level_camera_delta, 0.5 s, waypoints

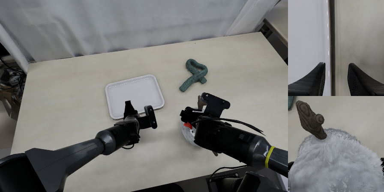R 219 528 179, 32 85 42, 87 -9 -49, 99. L -44 620 218, 1 87 49, 19 48 -86, 28. Camera 668, 0 88 47, 100 0 0

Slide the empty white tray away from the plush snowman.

R520437557518494487501 L501510515502498500499
